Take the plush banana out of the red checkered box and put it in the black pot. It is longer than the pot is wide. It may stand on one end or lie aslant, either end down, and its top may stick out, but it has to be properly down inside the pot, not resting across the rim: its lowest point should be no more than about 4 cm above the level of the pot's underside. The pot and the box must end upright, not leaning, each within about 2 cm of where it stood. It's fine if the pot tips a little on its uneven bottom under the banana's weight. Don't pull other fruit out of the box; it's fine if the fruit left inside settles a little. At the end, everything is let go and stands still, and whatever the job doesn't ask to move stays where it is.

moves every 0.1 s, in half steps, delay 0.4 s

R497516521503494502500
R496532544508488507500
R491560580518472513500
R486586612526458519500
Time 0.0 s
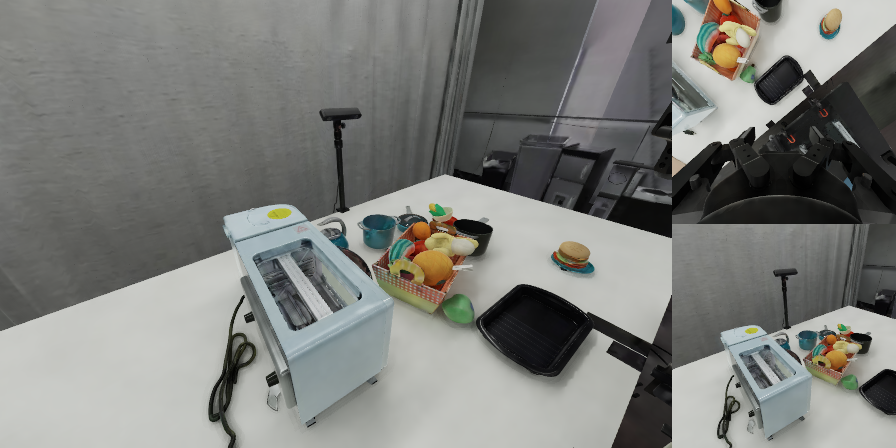C529 R606529321501600499599499490085

R483602629533444526500
R481610637539434529500
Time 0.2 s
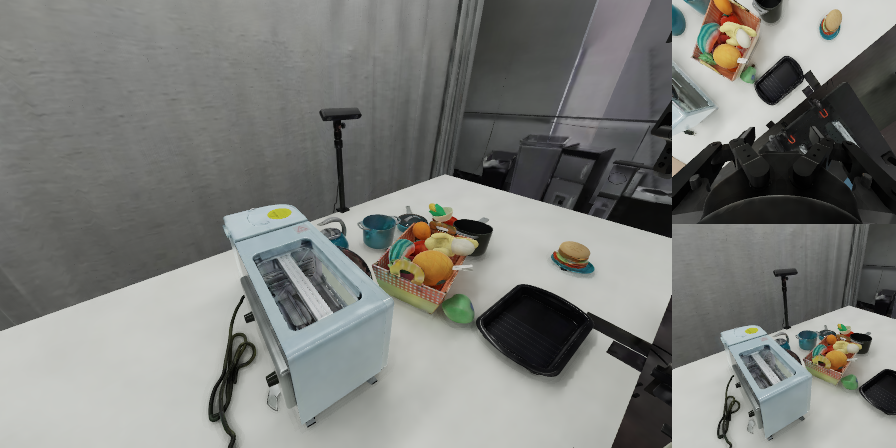C529 R606529321501600499600499490085

R480610634542430531500
R479610629544426532500
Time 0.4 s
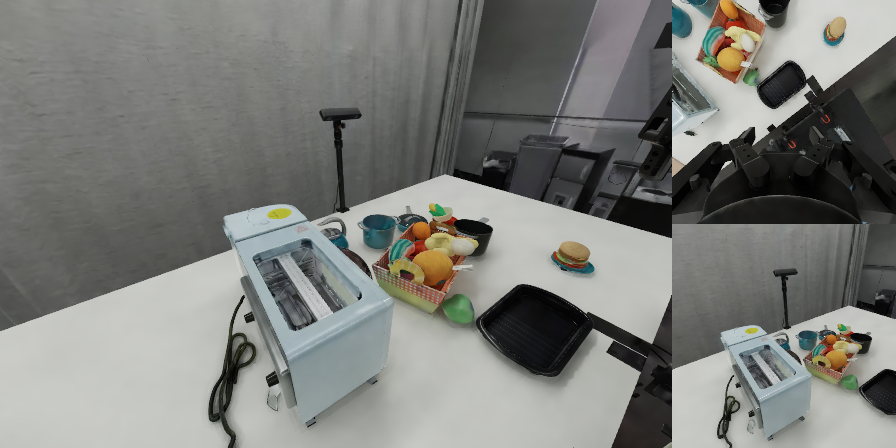C529 R605532326499600502600502495085

R478608623546426533500
R478606619546426533500
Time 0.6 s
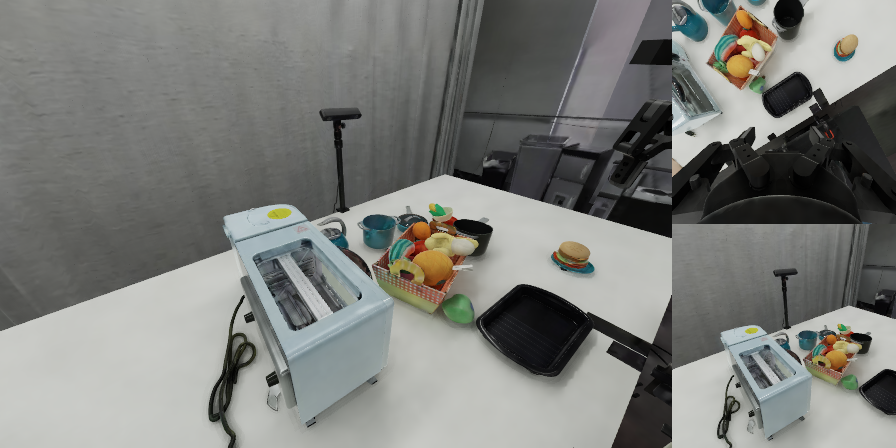C529 R604537333493599508600507506085

R474606617547426534500
R474608614547424534500
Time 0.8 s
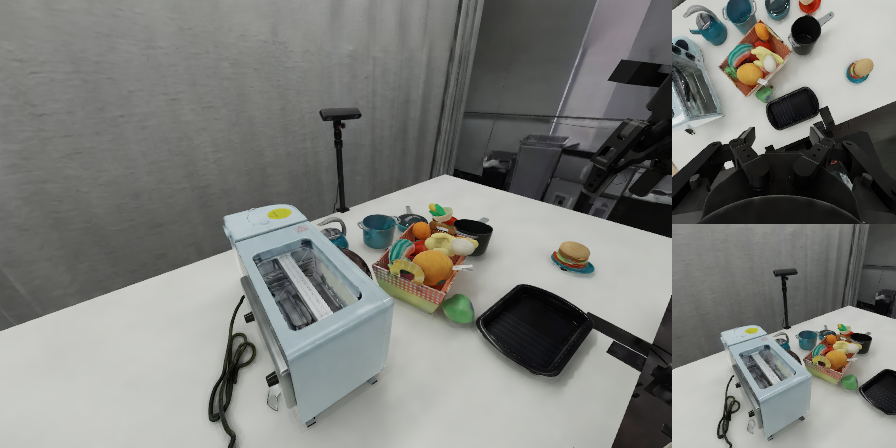C529 R602544342484598515597512521085

R467614613547424534500
R464620615547424534500
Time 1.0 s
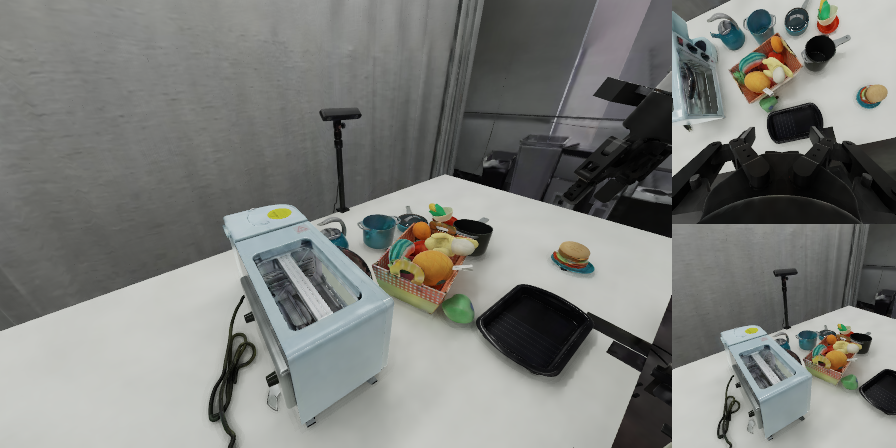C529 R601550350475594521591516538085

R453632614545428535500
R446644614543430534500
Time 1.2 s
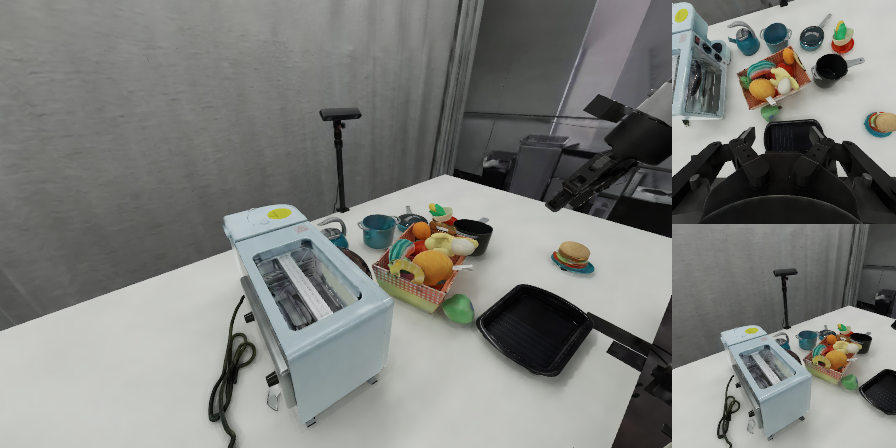C529 R599556357464590525583518553085

R441640598533446526500
R438632580526460519500
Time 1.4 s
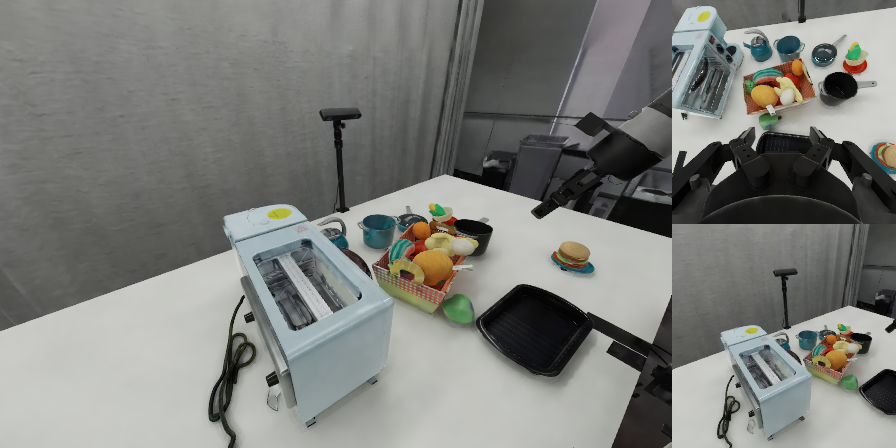C529 R597563365454584527572518567085

R454598552516476512500
R467566529509486508500
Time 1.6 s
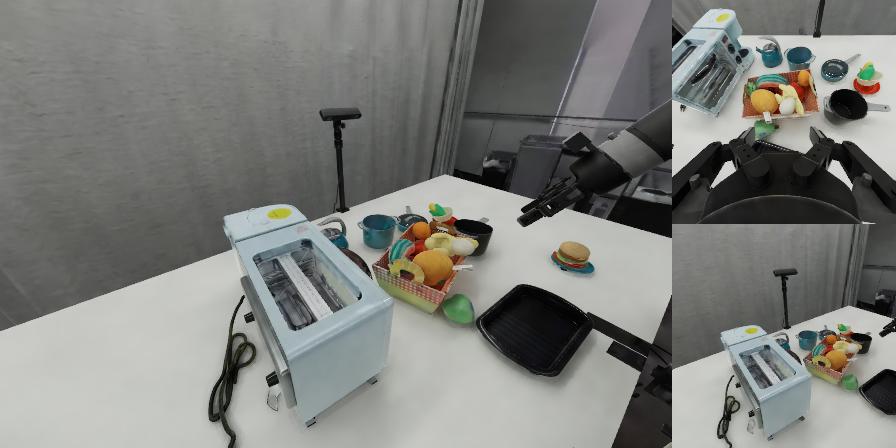C529 R595570372444578527559515579085

R480540514504492505500
R488522505
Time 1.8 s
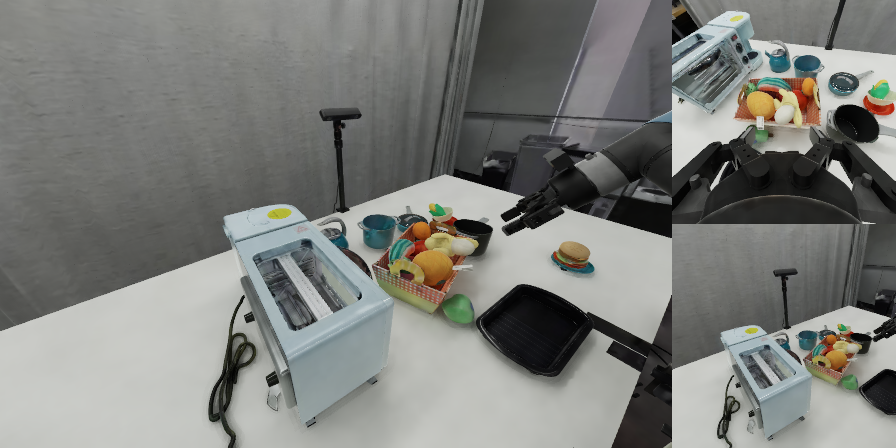C529 R591578378436572525548512587085

R493512500
R496506500
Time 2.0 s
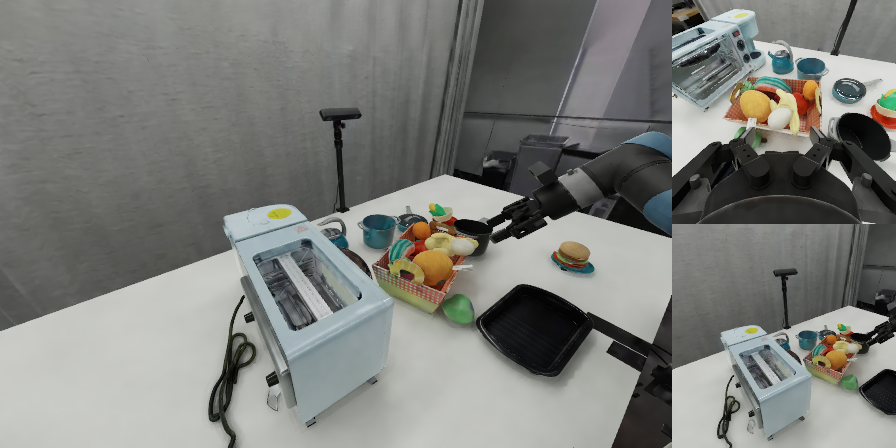C529 R588585382432569524542510590085

R497504498
hold
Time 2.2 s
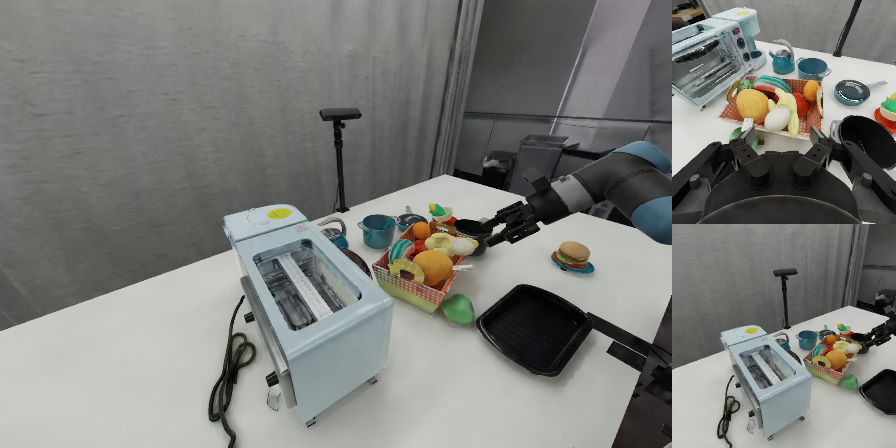C529 R587588384431568524540509591085

hold
hold
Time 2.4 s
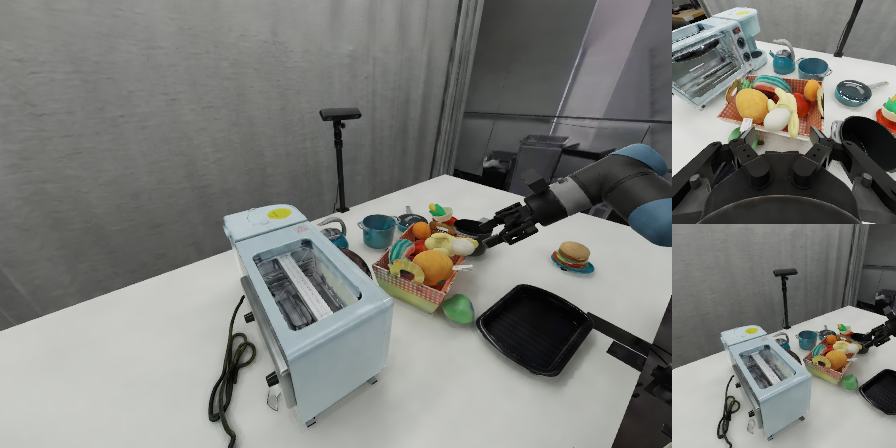C529 R586588384430568524540509591085

hold
hold
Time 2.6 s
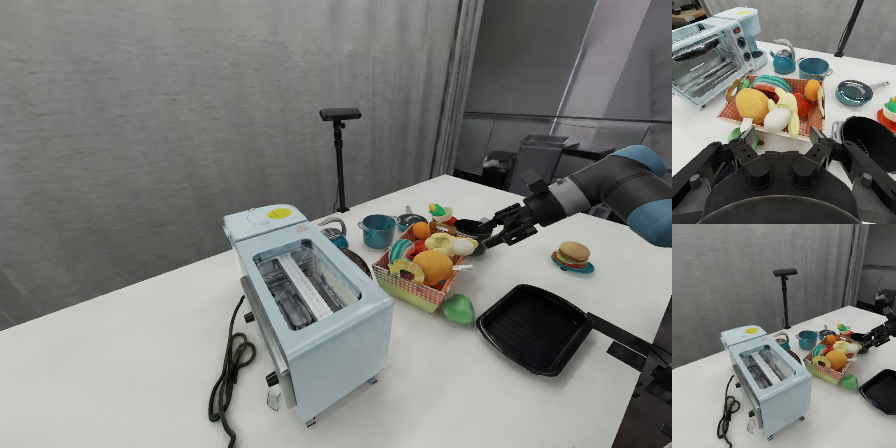C529 R586589384430568523539509591085

R483514506
R465530512
R450546519
R439558522
R444554521
R453546517
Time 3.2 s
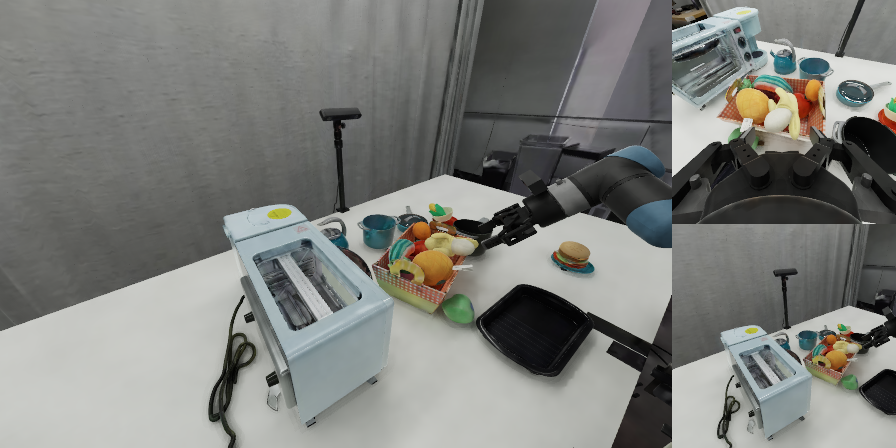C529 R585589384430568523539509592085

R468530512500500500460
R483516506500500500460
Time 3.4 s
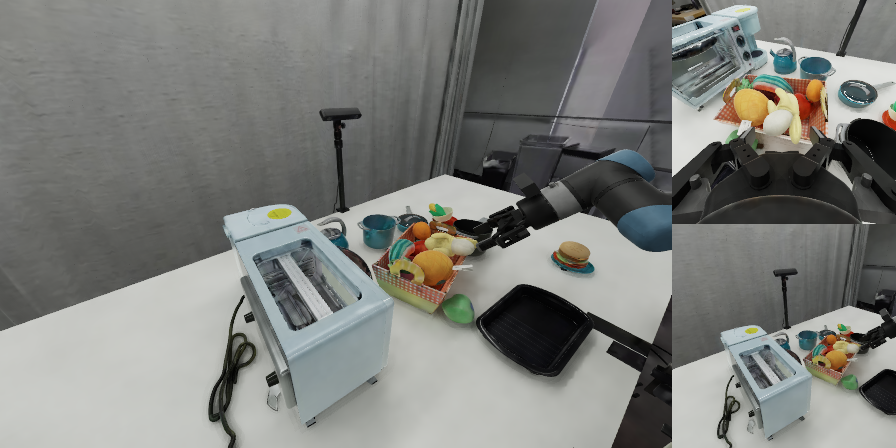C529 R583592385430568523539509592085

R494506503500500500460
R499498502
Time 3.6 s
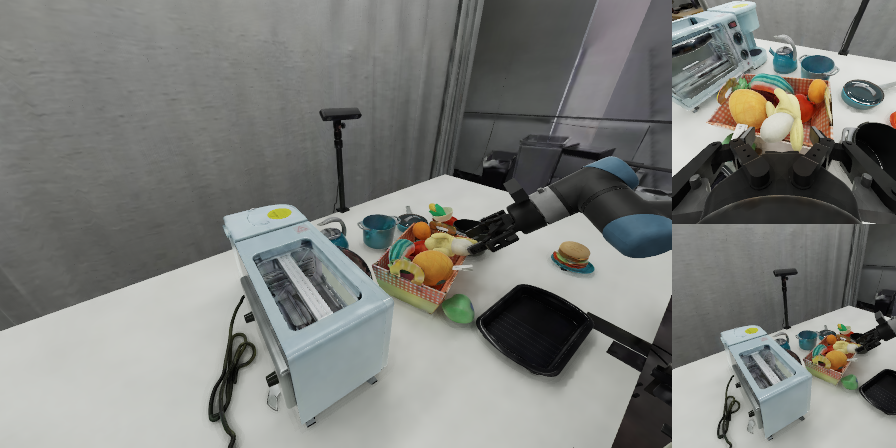C529 R579595386430568523539509592085

R502498501501500498460
R502498501500500500460
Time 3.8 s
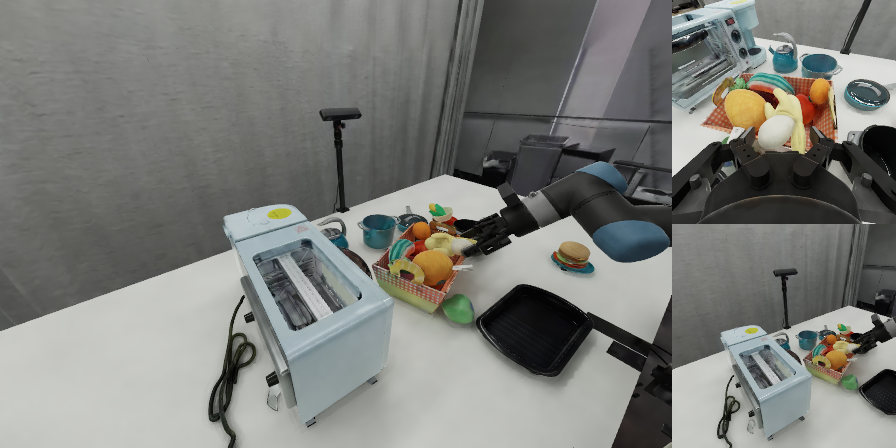C529 R577597387430568523539509592085

R502498501500500500460
R502498501500500500460
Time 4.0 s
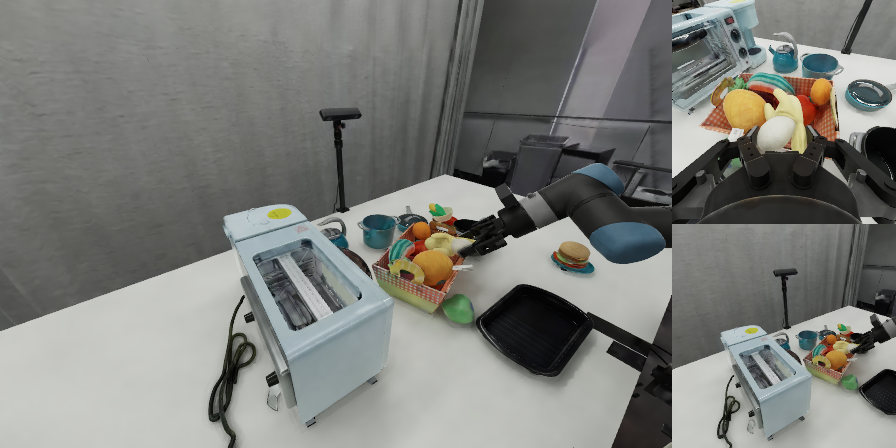C529 R576598387430568523539509592067

hold
hold
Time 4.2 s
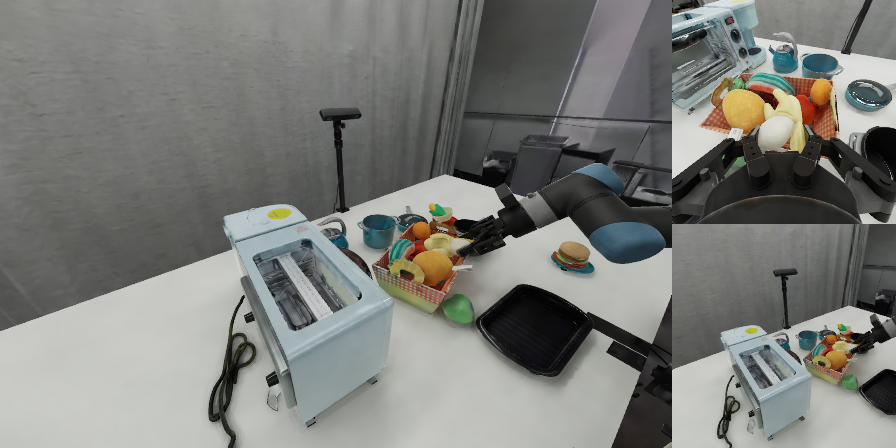C529 R576598387430568523539509592062

hold
hold
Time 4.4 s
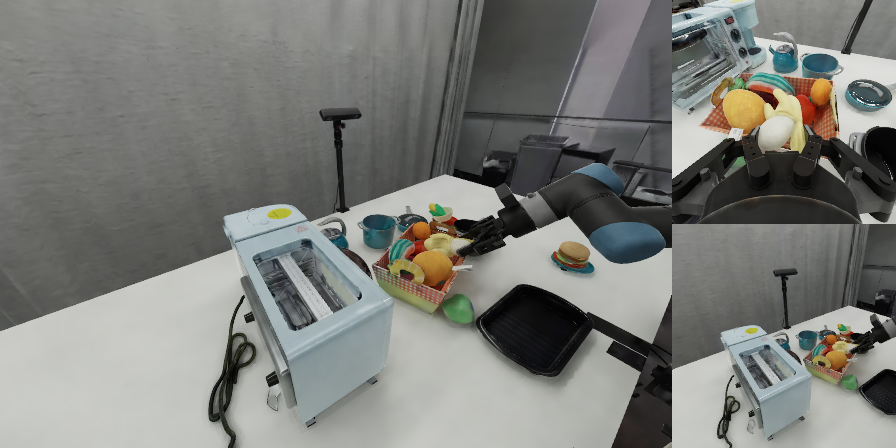C529 R576598387430568523539509592062

R501482503
R501468503
R501432503499500497490
R501402503
R504374505491500476490
R506354506484500456490
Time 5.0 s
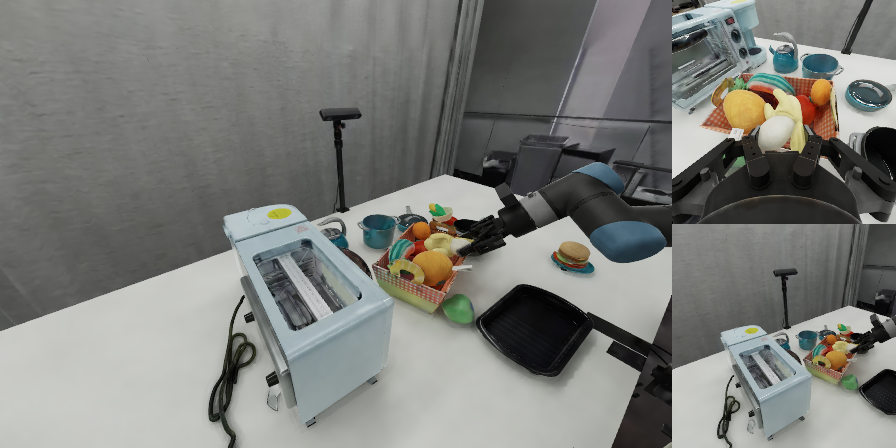C529 R576597387430568523539509592062

R514354512476500438490
R519358515471500426490
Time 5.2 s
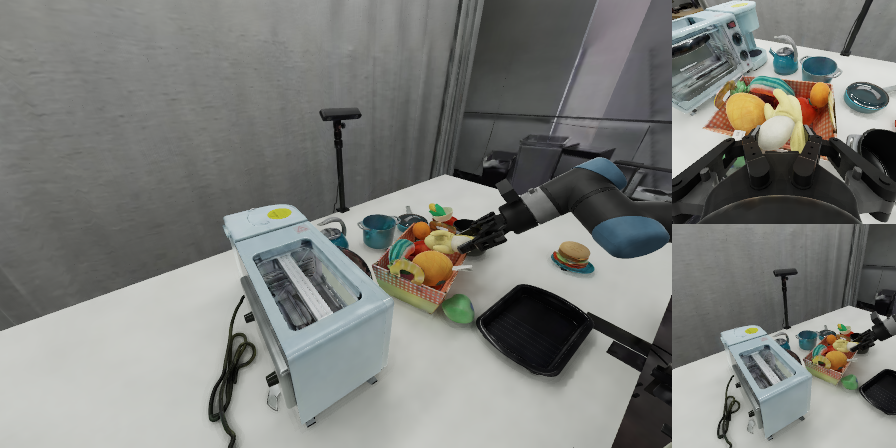C529 R576594387430568523539509592062

R530374529469502418490
R539392541468502415490
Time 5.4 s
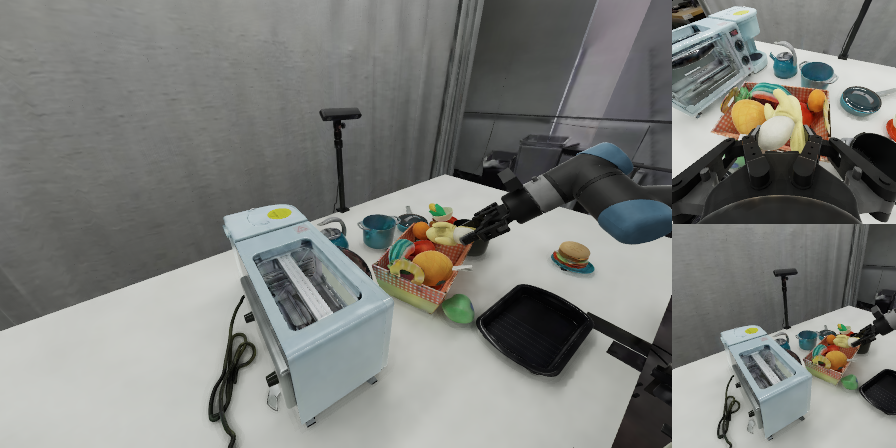C529 R576587388432570522539509591062

R550420557467500414490
R559444571467500414490
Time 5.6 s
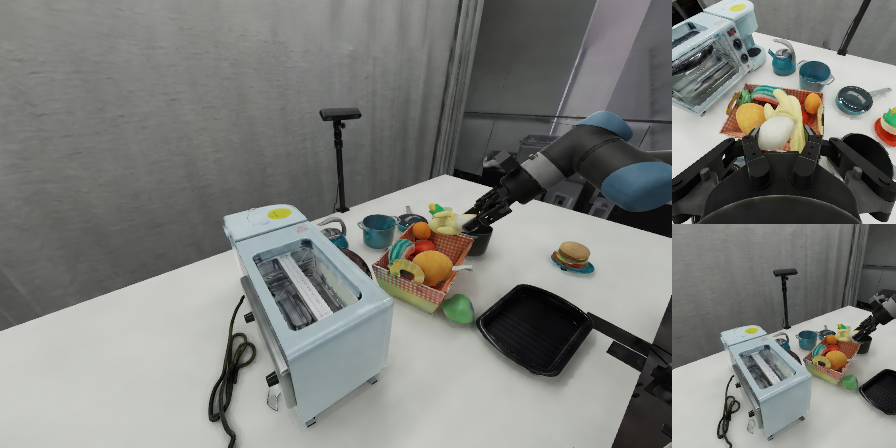C529 R577578389441579519540509591061

R564472581467500414490
R567496587467500414490
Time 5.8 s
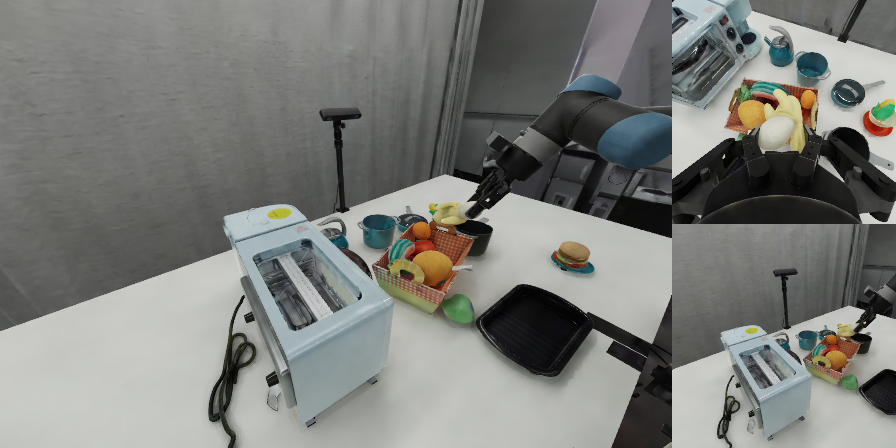C529 R579571390455589513542508590061

R569522593467500414490
R571542596467500414490
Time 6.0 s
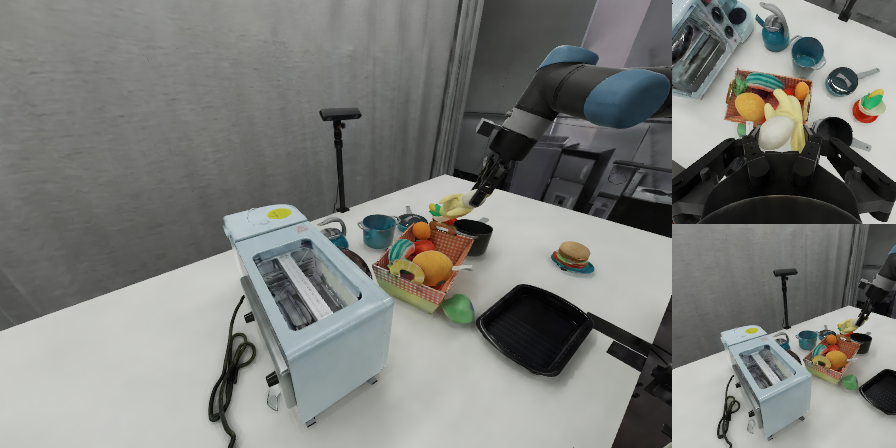C529 R582566394472596507544506590061

R567556592470500423490
R561566586474500432490
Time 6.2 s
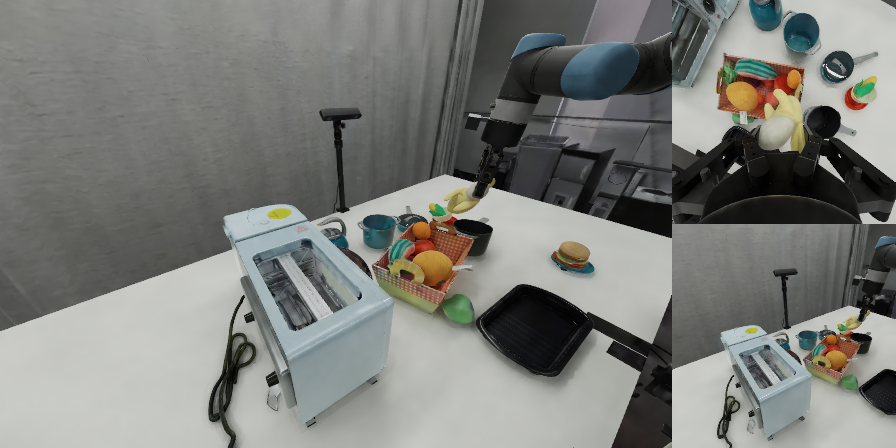C529 R586563399490599500545505589061

R543554562481500452490
R525540540487500470490
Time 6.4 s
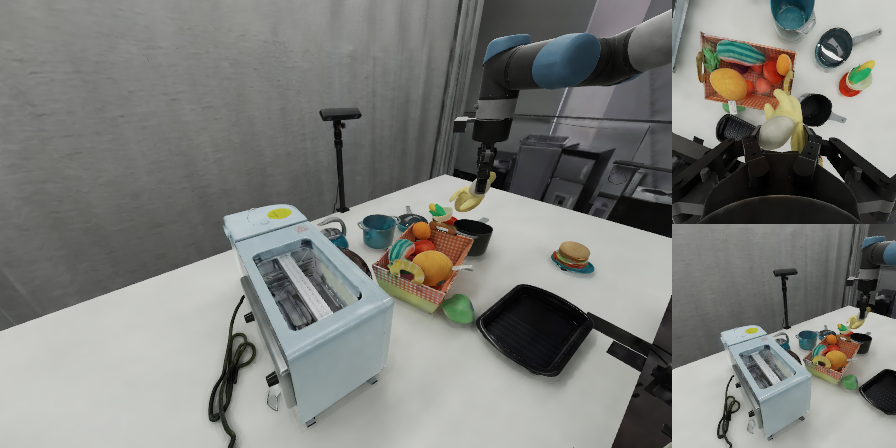C529 R590564404508599493546503589061

R513526521494500483490
R503518511498500492490
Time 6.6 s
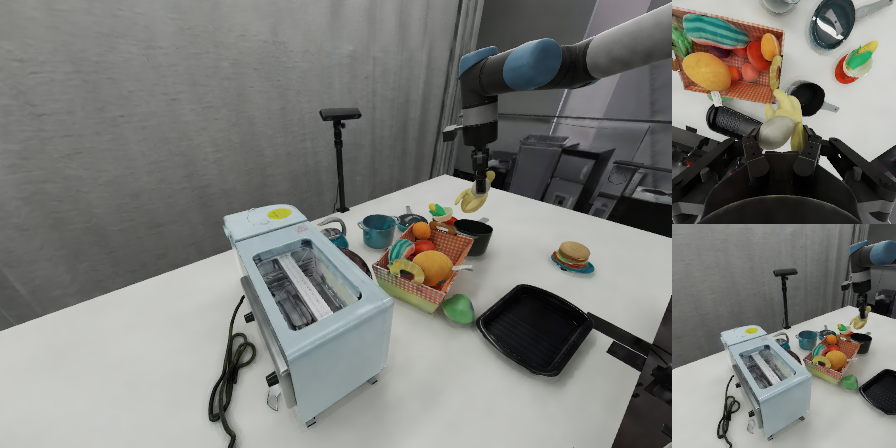C529 R595566410524596486546501589061

R500514504
R496512502
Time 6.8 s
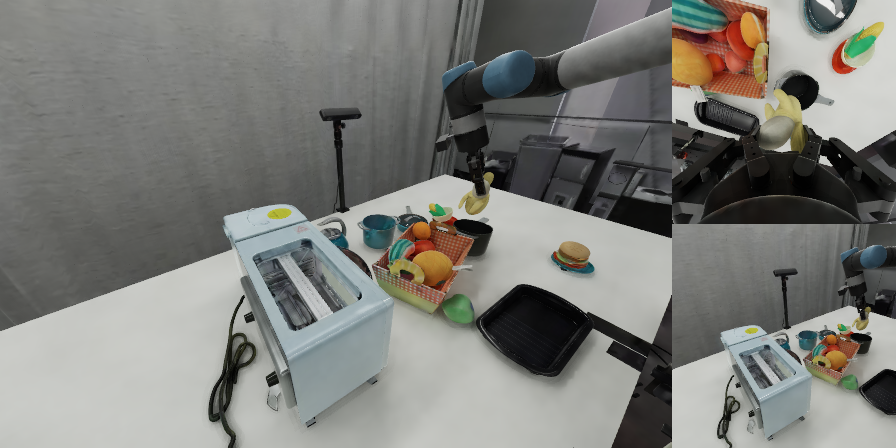C529 R598570414535592482546499589061

R497510501
R497506501
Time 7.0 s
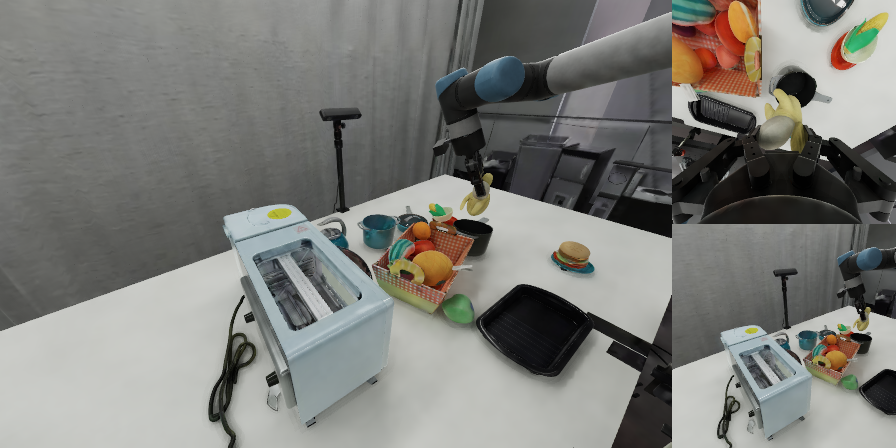C529 R599571416539590481546499589061

hold
hold
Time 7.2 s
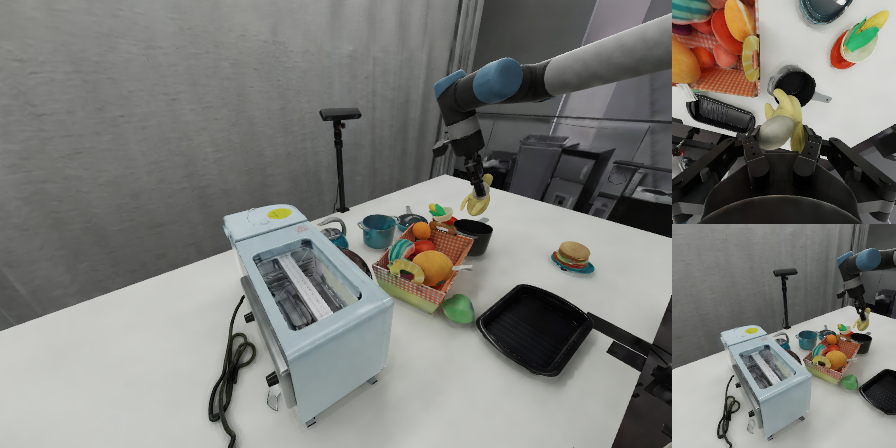C529 R599571416540590481546499589061

hold
hold
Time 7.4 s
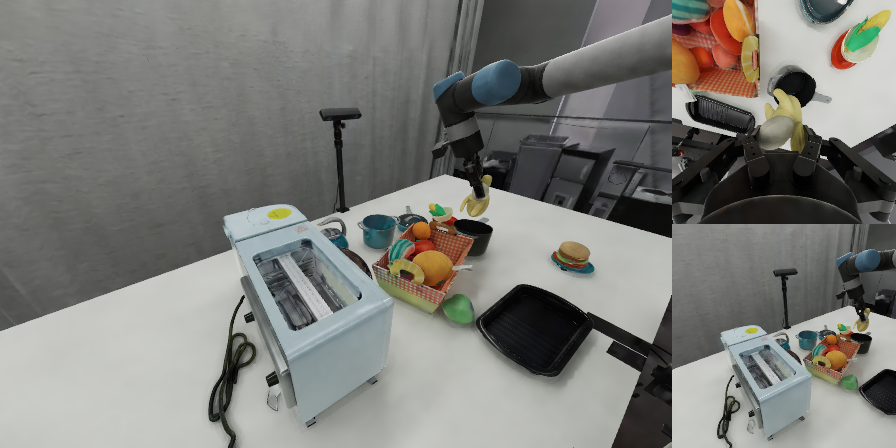C529 R599572416540589480546499589061

hold
R511500518498500499490
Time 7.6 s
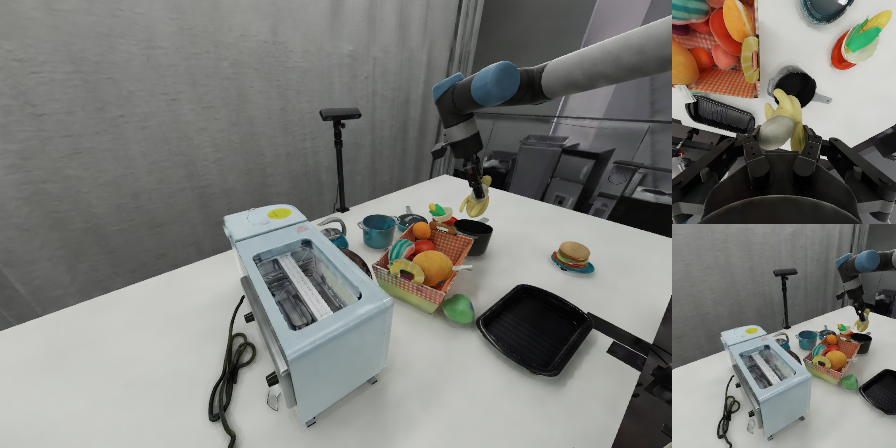C529 R599573416540589481546498589061

R518500536
R522524542495500497490
R523546541
R518570529
R514586520
R510596510
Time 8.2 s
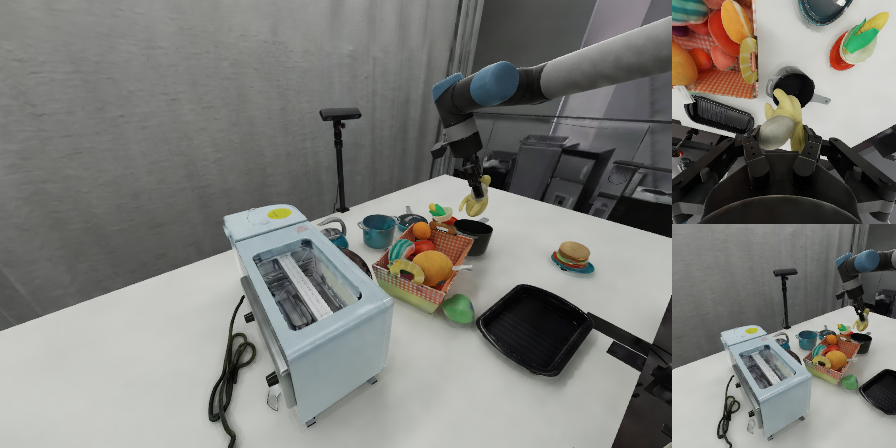C529 R599573418540589480546499589061

R508600507
R508594502
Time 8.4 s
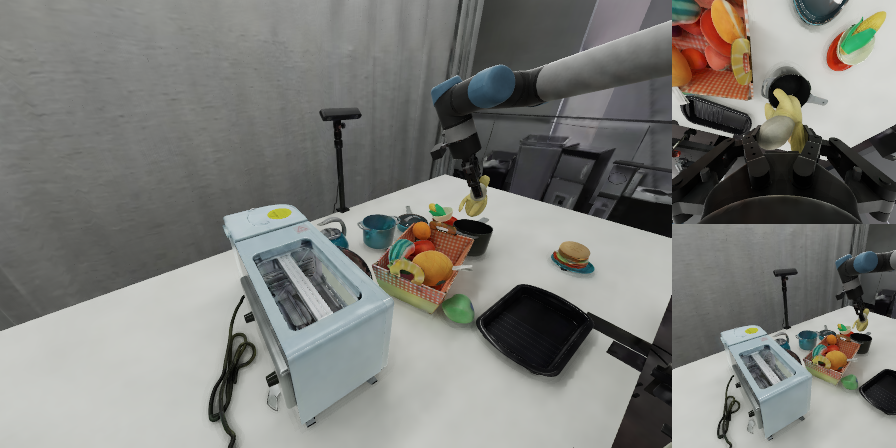C529 R600575421541589480546499589061

R506586501
R507574500
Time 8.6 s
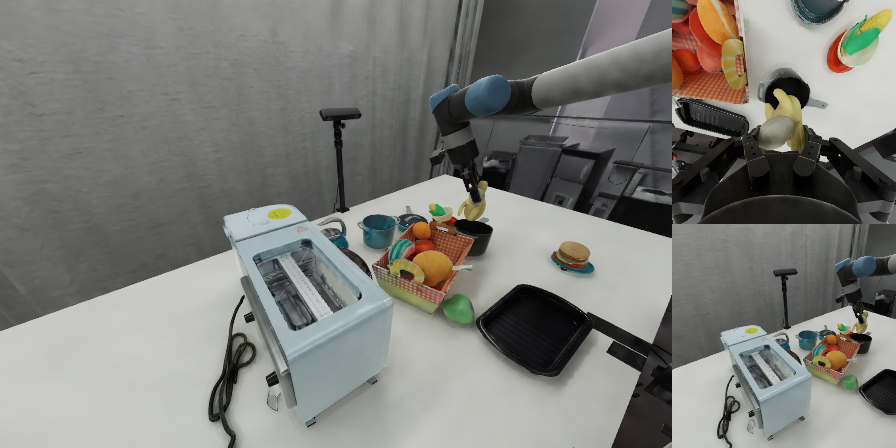C529 R601580422541589479546499589061

R507564500
R507556500
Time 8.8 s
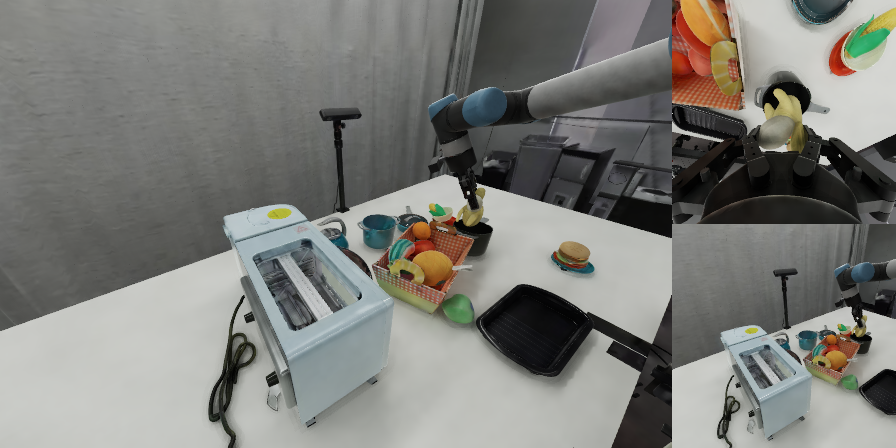C529 R601585422541589479546499589061

R505552499
R505538499
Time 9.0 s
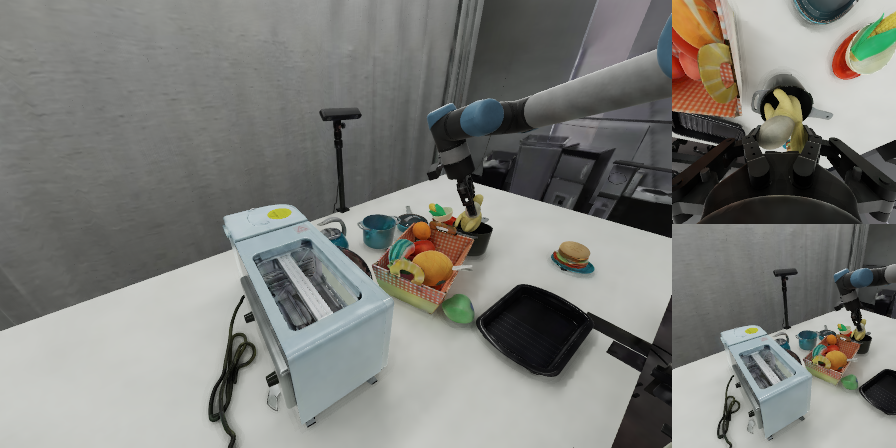C529 R601590423541589479546499589061

R505528499
R505518499
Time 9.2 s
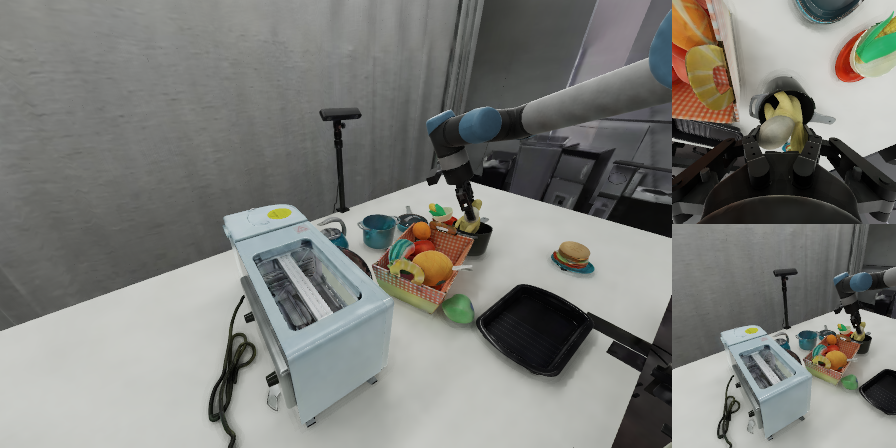C529 R601594423541589479546499589061

R505510499
R505506499
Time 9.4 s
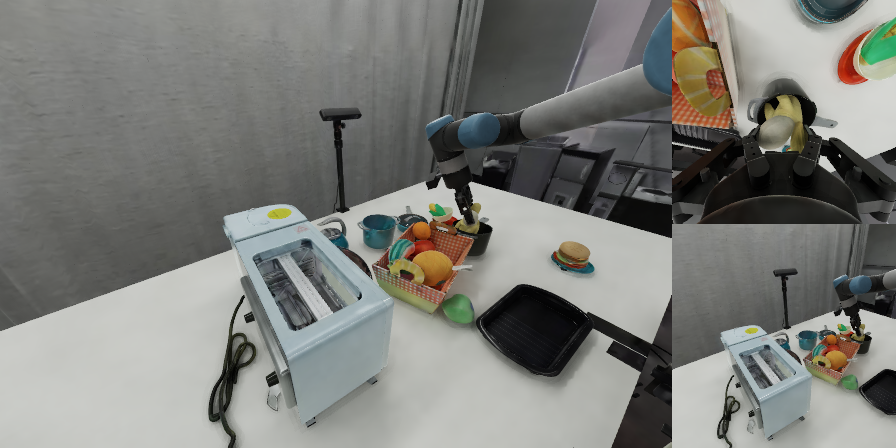C529 R601597423541589479546499589061

R505502499
R504500500
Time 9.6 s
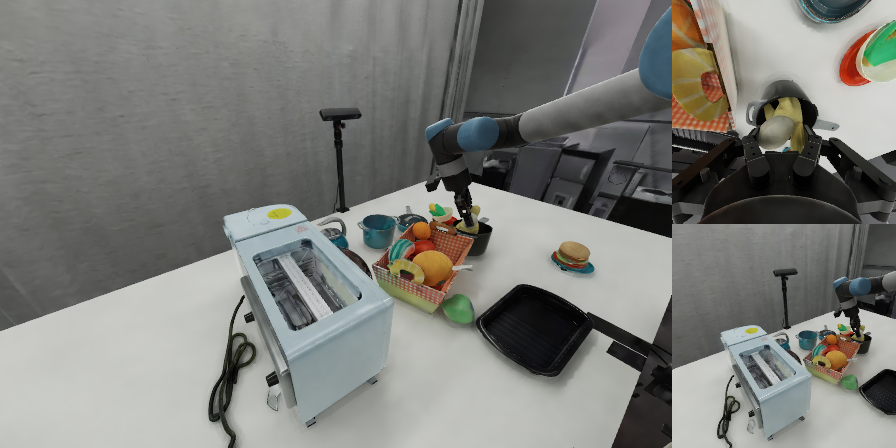C529 R601599423541589479546499589061

hold
hold
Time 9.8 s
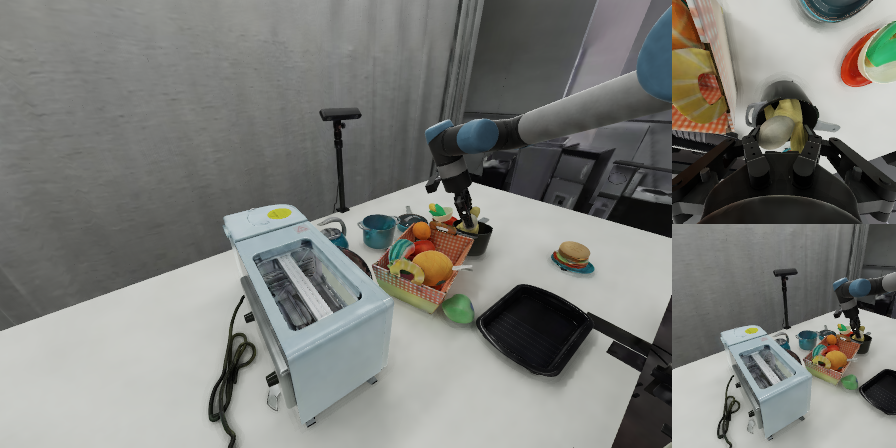C529 R601600422541589479546500589061

hold
hold
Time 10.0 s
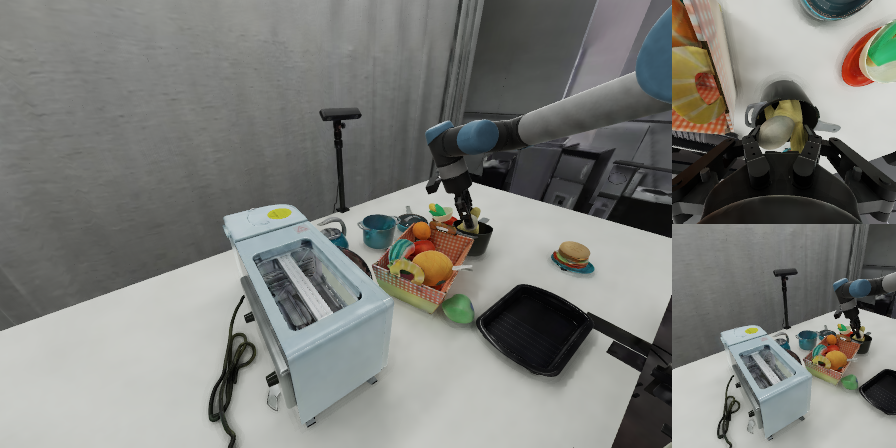C529 R602600422541589479546500589061

hold
R498496499501500498524
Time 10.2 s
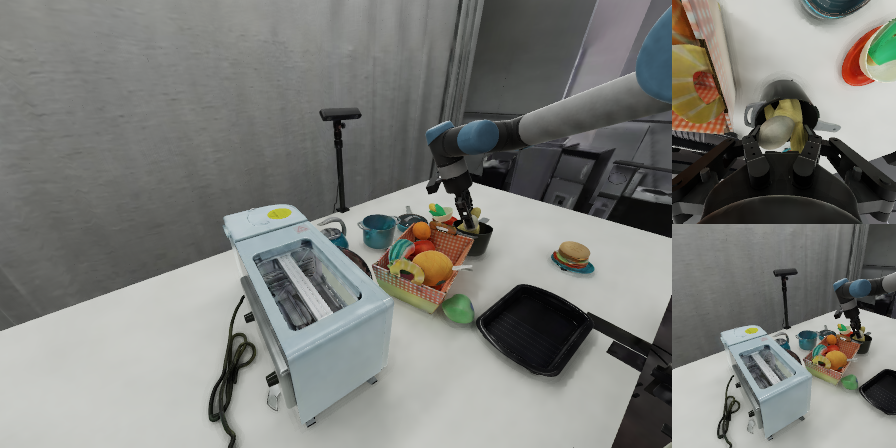C529 R602600422541588479546500589061

R497494501501500498524
R497492501500500500524
R497492501500500500524
R492474502500500500520
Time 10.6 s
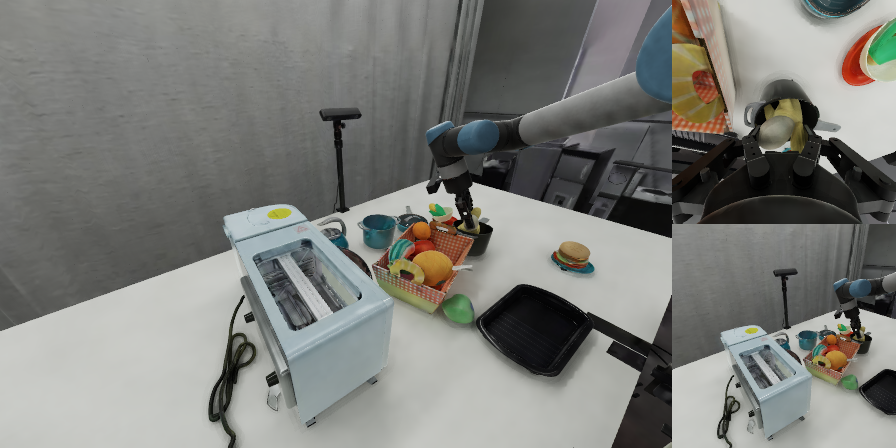C529 R602600422541588479546500589061

R487456506502500501505
R481420510
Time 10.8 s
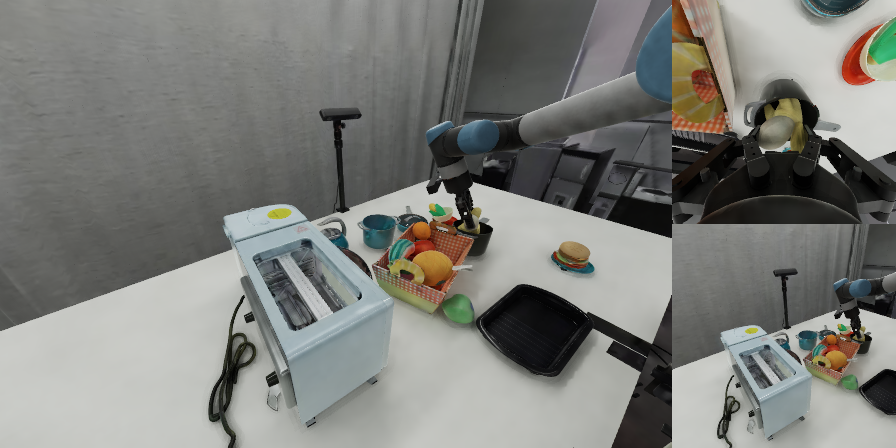C529 R602600422542588478546500589063

R474390513
R471364514
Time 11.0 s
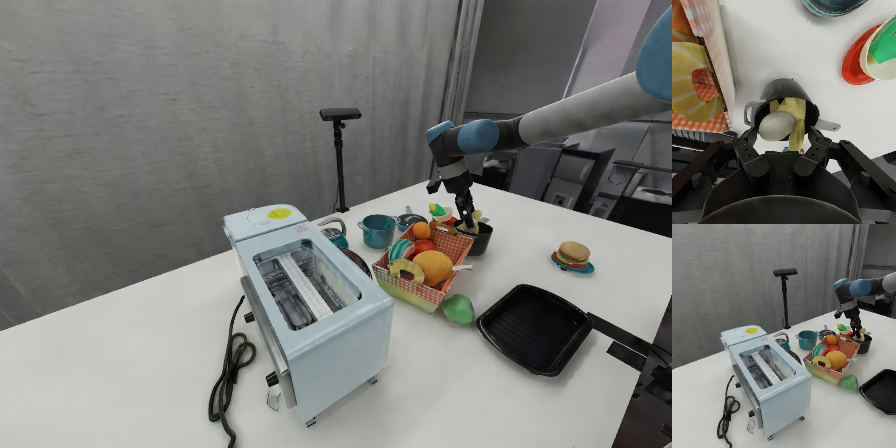C529 R602600422542588478546500589082

R471348514
R473348510
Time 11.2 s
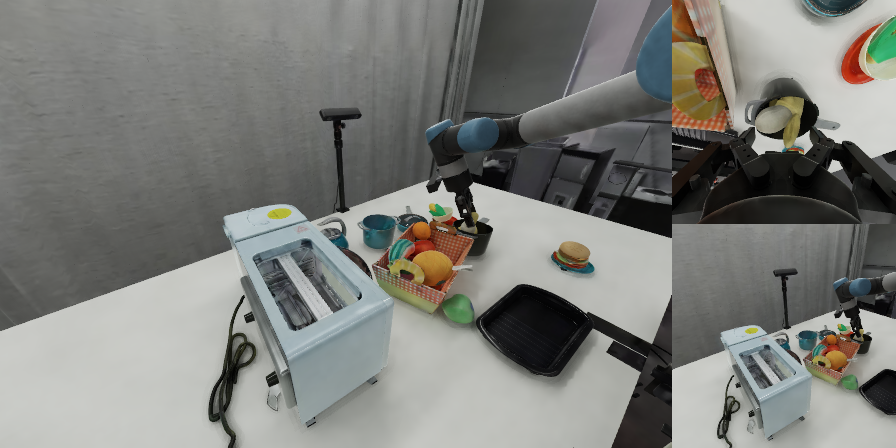C529 R602598422542588478546500589085

R477354508
R484390504
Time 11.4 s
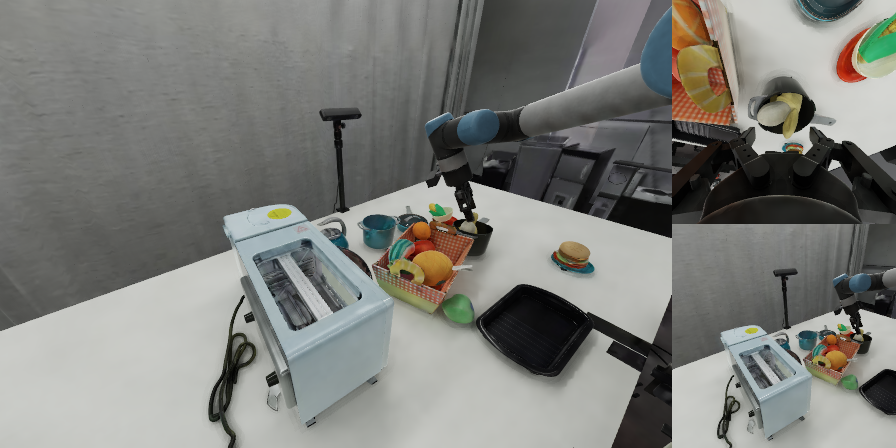C529 R601593423542588478546500589084

R487422502
R490452501
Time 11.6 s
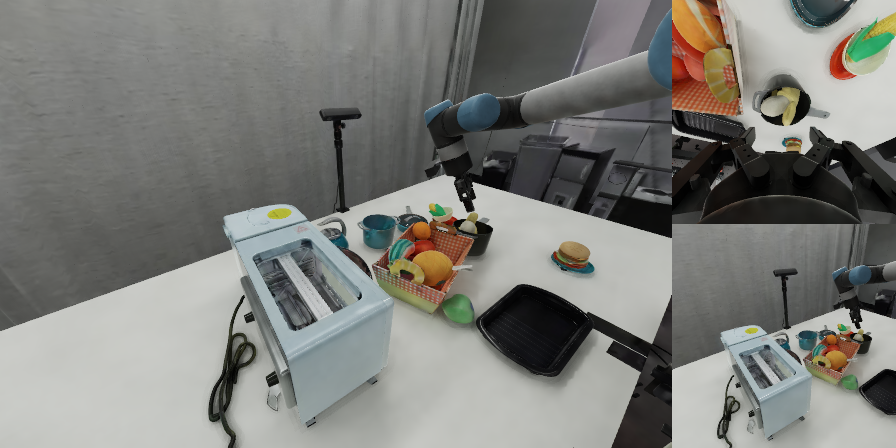C529 R600585424542588478546500589084

R493470500
R493480500
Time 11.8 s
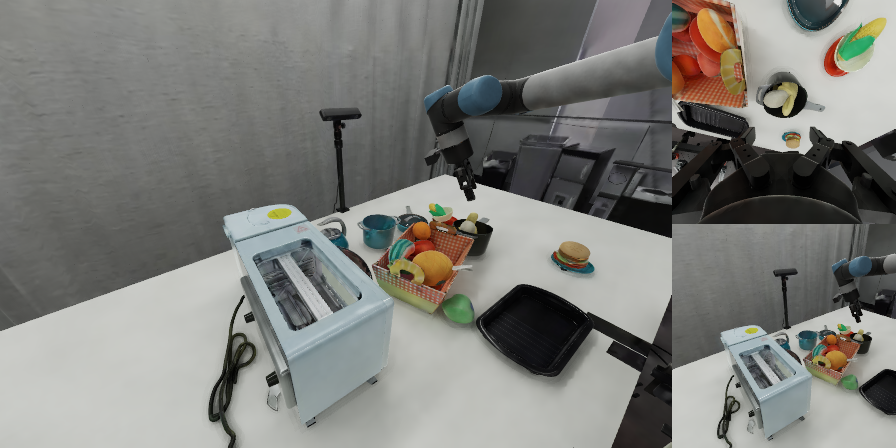C529 R599577425542588478546500589084

R493486500
R493488500
